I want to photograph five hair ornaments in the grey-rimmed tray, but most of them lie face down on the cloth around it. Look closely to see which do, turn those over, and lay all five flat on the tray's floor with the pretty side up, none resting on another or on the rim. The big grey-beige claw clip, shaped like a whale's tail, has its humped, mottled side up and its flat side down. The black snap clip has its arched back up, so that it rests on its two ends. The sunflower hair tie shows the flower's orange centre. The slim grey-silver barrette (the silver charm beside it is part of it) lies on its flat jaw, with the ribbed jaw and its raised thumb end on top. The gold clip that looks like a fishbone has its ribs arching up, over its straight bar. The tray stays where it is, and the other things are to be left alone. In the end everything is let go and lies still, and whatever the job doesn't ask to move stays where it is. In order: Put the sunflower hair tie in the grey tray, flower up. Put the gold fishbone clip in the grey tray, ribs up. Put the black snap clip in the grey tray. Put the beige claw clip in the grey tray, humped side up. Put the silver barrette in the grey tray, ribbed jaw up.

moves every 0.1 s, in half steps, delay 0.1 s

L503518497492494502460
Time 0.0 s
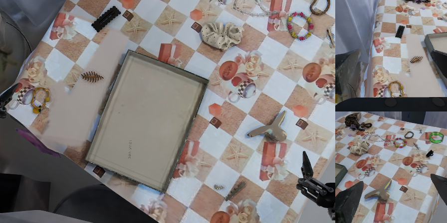C579 R576721274497557582600500504089e556659125 L418720314543556571585500448089e388685169

L507536496485490506460
L517550493483488505460e477498514
L521560492481488505463e460490519
L521566486479490506476
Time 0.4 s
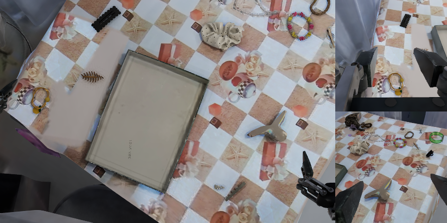C579 R576721274497557582600500504089e556659125 L418729313535565568590498456043e384684171

L522564488481490505487
L520574480477490508500e376440585
L520574480477490508500e403462593
L520572482479490508500
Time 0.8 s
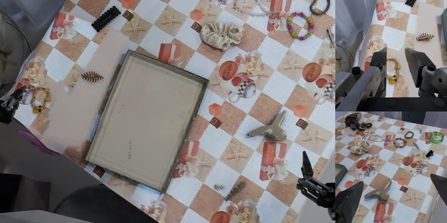C579 R576721274497557582600500504089e556659125 L422744311524577559594496467025e363676186

L520572488479488506500
L518568491481488505500e467518592
L510536497491494505500e472500566
L510532497490496503500
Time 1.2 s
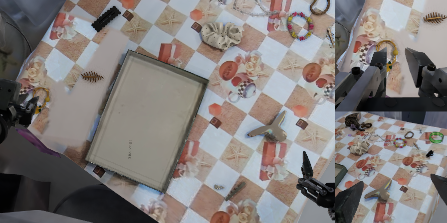C579 R576721274497557582600500504089e556659125 L424757309516584551597496475025e355678202

L508536498486492504500
L509536502488492503500e500524554
L507528504491494505500e495514551
L502524501493496504500
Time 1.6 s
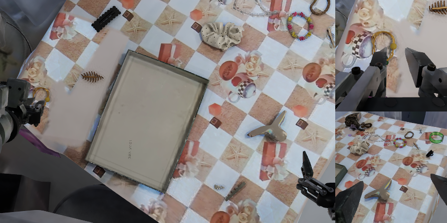C579 R576721274497557582600500504089e556659125 L425763309512589545598497481025e355681210

L505518503494498502500
L502516501494496502500e493500535
L502512506496496501500e487492545
L500512506497498503500
